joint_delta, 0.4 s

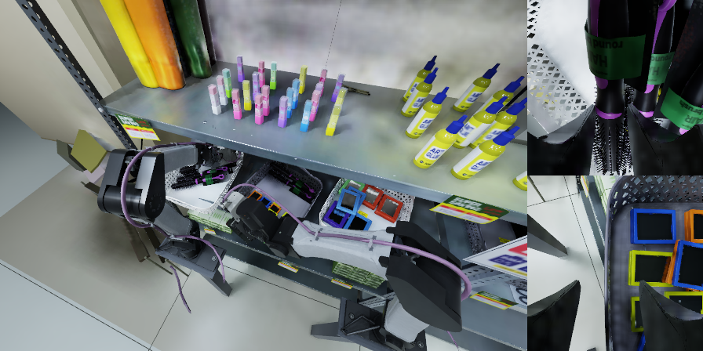R joints 79 107 67 0 11 -3, 125 161 76, 32 71 -63, 94 -29 15, 49. L joints 13 81 43 -18 -6 68, 314 432 67, 53 22 -82, -64 -53 -56, 26. Camera -120 1 700, 58 22 -79, 35 -94 0

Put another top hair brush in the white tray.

R505518489514512501459 L507518501497500502474
